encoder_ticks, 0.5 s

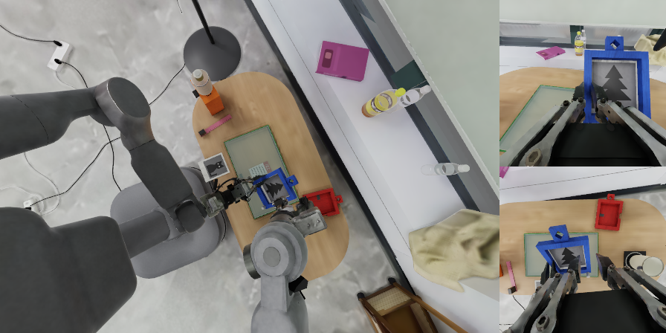R joints 10 54 -63 99 138 -24 69, 494 -73 248, 28 3 -96, 11 -99 0, 33. L joints 27 -68 69 -92 -52 -21 -84, 466 33 181, 93 8 -36, 10 -100 3, 14. Camera 411 54 841, 2 6 -100, 93 -37 0
2165,2667,1335,3171,3614,1778,2833,33,2361,1270,2838,1005,1457,1810,1097,14

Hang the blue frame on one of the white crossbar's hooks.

2177,2669,1317,3171,3621,1785,2822,34,2388,1273,2805,1007,1479,1828,1110,0
